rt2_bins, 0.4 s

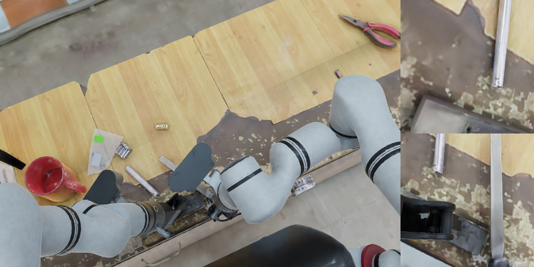R 220 -43 38, 9 5 -100, 46 -89 0, 27. L 238 45 30, 0 -35 -94, 44 -84 32, 0. Camera 135 44 911, 27 -13 -95, -43 -90 0

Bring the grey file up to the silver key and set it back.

0 128 128 120 128 128 110 254 128 128 128 128 128 128 255
